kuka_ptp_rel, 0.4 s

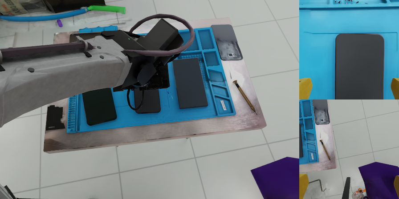R joints -13 77 97 -83 -7 -11, 279 -353 315, 47 2 -88, 0 -100 -2, 94. L joints -43 112 75 -36 -18 -47, 344 68 53, 41 5 -91, 13 -99 0, 86. Camera 66 31 556, 40 2 -92, 3 -100 -1

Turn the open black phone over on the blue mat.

L: PTP_REL {A1 0.03, A2 -0.03, A3 0.05, A4 -0.10, A5 -0.03, A6 0.05}
L: GRIP(85.4)
